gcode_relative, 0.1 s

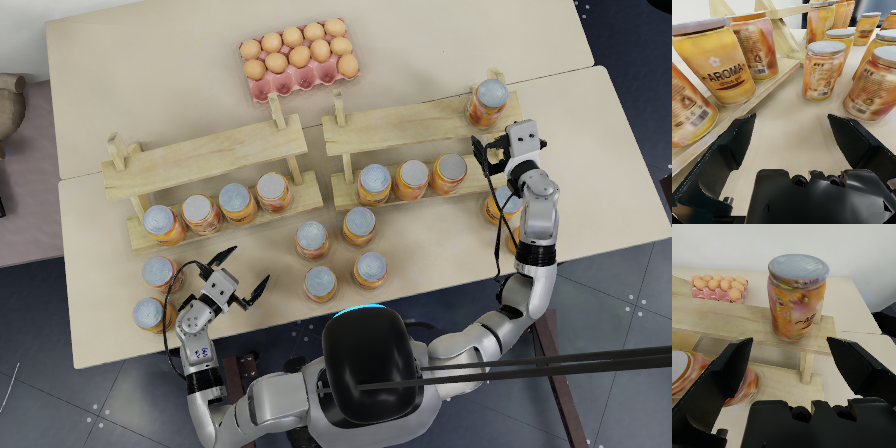R 399 -320 177, 89 14 -44, 16 -99 0, 81. L 257 176 57, 63 -72 -29, -77 -63 -10, 82. Camera 12 48 1270, 24 -4 -97, -17 -99 0

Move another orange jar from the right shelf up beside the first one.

T1 G91 G1 X-8.3 Y5.0 Z-4.7 A0.1 B-0.9 C3.8 S81.8
